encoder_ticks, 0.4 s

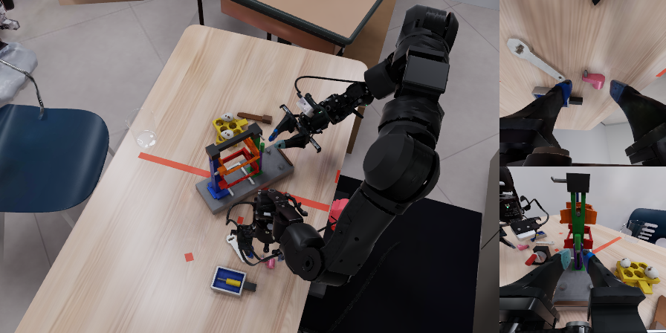R joints 3 31 -42 54 8 20 55, 261 -81 114, 64 77 -2, 77 -64 2, 18. L joints -25 -39 66 82 -25 -31 69, 203 186 30, -3 17 -98, -98 -18 0, 58. Camera 99 646 1151, 16 -52 -84, -95 -30 0
2084,2399,1570,2662,2134,2279,2669,18,1763,1610,2799,2981,1761,1698,2835,58

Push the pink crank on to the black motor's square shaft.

2084,2399,1570,2662,2134,2279,2669,18,1753,1621,2841,2944,1768,1711,2798,0
